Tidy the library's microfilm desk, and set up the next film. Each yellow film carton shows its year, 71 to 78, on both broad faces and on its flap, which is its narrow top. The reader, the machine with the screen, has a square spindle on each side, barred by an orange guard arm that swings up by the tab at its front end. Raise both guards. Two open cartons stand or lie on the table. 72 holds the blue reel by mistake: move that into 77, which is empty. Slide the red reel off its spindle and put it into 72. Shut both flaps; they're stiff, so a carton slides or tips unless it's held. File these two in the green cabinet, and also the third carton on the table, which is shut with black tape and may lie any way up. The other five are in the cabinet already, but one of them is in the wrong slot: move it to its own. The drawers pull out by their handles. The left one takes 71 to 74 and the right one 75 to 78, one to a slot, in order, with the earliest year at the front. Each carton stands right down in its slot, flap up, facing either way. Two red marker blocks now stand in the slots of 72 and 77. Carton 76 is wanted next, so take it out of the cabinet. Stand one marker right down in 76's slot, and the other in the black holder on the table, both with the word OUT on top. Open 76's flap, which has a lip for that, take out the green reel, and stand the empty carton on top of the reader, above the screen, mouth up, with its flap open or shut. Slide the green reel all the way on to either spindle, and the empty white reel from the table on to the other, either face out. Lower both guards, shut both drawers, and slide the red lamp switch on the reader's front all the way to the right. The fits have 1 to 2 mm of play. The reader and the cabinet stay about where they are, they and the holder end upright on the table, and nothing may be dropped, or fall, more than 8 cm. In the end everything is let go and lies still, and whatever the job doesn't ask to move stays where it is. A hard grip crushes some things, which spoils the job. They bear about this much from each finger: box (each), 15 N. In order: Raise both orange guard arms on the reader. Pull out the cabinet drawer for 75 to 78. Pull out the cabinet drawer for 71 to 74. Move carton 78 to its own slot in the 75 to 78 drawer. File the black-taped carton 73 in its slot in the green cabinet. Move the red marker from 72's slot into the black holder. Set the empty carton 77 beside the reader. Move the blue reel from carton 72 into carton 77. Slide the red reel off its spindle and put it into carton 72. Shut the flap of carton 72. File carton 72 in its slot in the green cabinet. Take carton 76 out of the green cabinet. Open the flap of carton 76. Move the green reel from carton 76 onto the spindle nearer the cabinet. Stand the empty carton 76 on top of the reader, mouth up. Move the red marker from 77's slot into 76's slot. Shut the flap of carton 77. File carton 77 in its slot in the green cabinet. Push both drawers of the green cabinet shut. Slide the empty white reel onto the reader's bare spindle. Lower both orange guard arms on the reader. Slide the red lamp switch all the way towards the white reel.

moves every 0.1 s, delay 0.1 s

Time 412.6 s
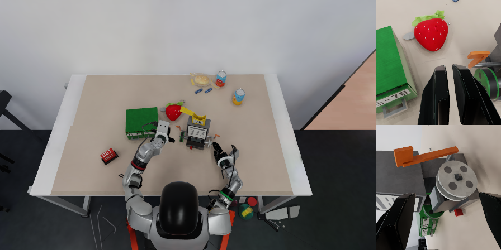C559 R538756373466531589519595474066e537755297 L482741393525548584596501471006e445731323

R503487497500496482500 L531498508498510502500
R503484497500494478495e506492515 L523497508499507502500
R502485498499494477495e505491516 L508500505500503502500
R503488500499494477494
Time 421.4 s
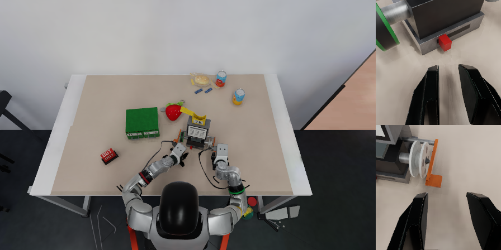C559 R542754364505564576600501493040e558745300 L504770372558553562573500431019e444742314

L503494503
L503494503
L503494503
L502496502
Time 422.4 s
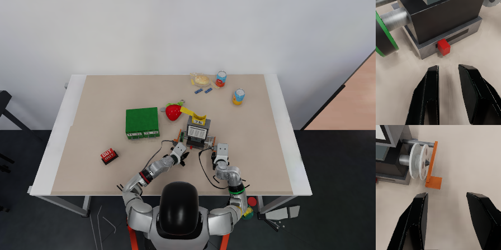C559 R542754364505564577600501493040e558744300 L505769373559552562572501431019e445742315

L511510514501500500500
L510513513
L513509507
L514505501
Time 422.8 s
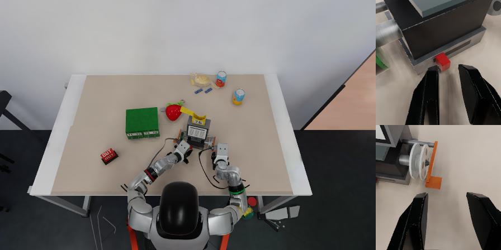C559 R542754364505564577600501493040e558744300 L510771377560550562572500431019e450742317

L511503497
L511502496
L511502496
L511502496
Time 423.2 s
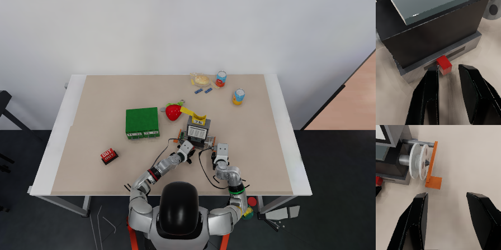C559 R542754364505564577600501493040e558744300 L514772377559550563573501431020e453742318

L510502496
L507502497
L507502497
L508502497
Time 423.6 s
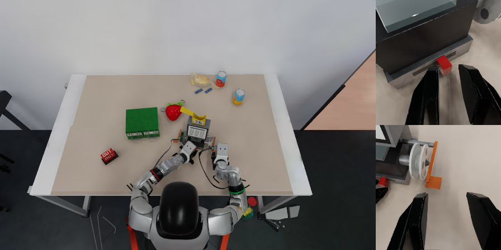C559 R542754364505564577600501493040e558744300 L516772376559550563573501431020e455743318

L510502496
L507502497
L504502498
L503502498
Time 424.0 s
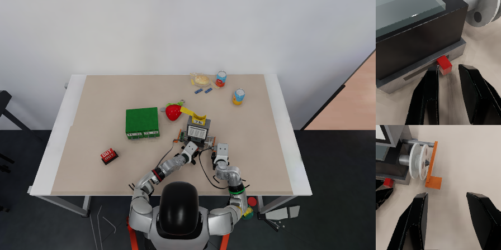C559 R542754364505564577600501493040e558744300 L518772376559550563573501431020e457743318

L502502498
L502501498
L502501498
L502501498
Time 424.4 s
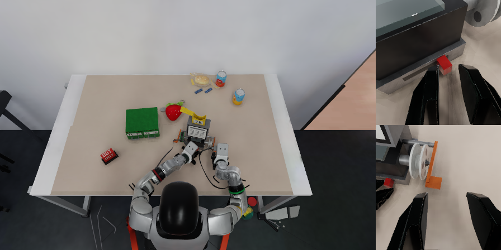C559 R542754364505564577600501493040e558744300 L519772376559550563572501431020e457743318

L502501498
L501501498
hold
hold
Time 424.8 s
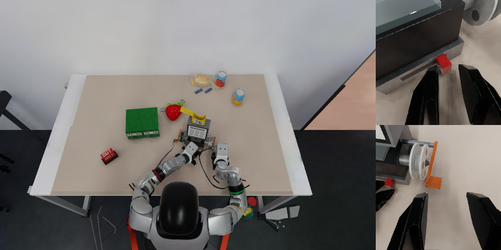C559 R542754364505564577600501493040e558744300 L519772375559551563572501431020e457743318

hold
L496497495
L491494491
L487486487500500499520
L484481486499499499520
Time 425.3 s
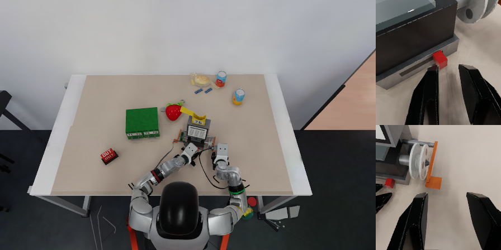C559 R542754364505564577600501493040e558744300 L518771373560551562571502430024e454743317

L484477484499499498511
L485476482
L490484489
L495492495
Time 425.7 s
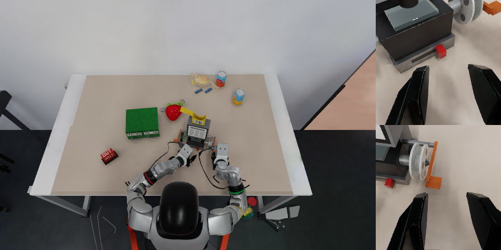C559 R542754364505564577600501493040e558744300 L512763368560550562571501430039e448743316

L496499500
L496501501
L496502502
L495502503
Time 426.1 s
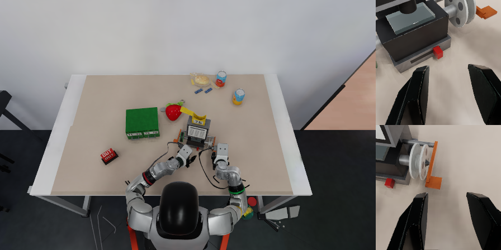C559 R542754364505564577600501493040e558744300 L512762367561550562571501429039e447743315

L496502502
L498501501
hold
hold
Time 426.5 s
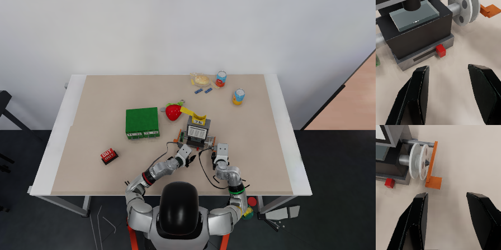C559 R542754364505564577600501493040e558744300 L511762367560550562572500430039e447743315

hold
hold
hold
hold
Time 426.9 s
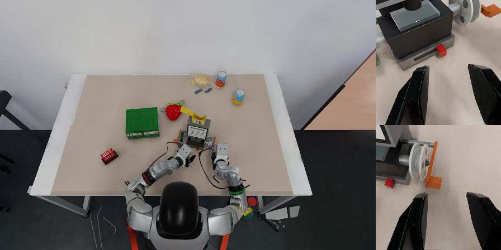C559 R542754364505564577600501493040e558744300 L511762367560550562572500431039e447743315

hold
hold
hold
hold
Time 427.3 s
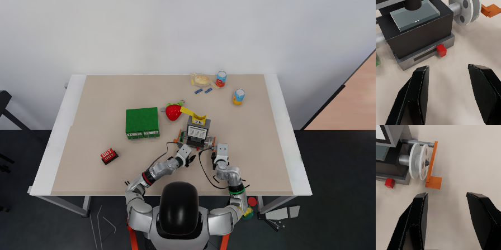C559 R542754364505564577600501493040e558744300 L511762367560550562572500431039e447743315

hold
hold
hold
hold
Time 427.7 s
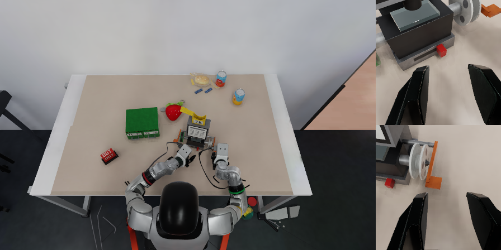C559 R542754364505564577600501493040e558744300 L511762367560550562572500431039e447743315

done
